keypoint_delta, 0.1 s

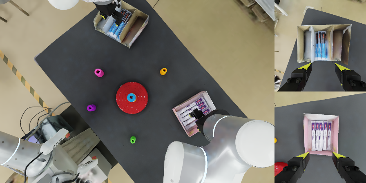R 262 698 -99, 0 100 -1, 52 0 -86, 59. L -118 692 365, 0 100 0, 86 0 -51, 59. Camera 845, 0 100 5, 100 0 0

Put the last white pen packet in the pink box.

R498496495500499505504499497 L500500500504500497496500502
